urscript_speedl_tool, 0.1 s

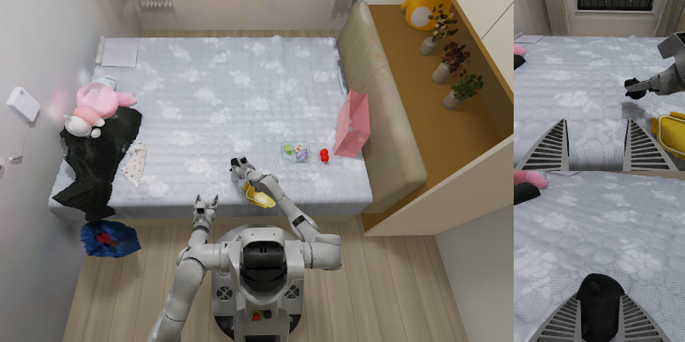R -92 1397 763, -36 67 65, 87 -1 49, 51. L -228 1290 511, -1 50 87, 100 -1 2, 86. Camera 1501, 2 89 46, 100 -2 0

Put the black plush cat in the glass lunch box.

speedl(in_tool([-0.008, 0.162, -0.008, -0.14, 0.00, 0.11]), a=5) # right
rq_move(151) # right
speedl(in_tool([0.000, 0.000, 0.000, 0.00, 0.00, 0.00]), a=5) # left
rq_move(70) # left
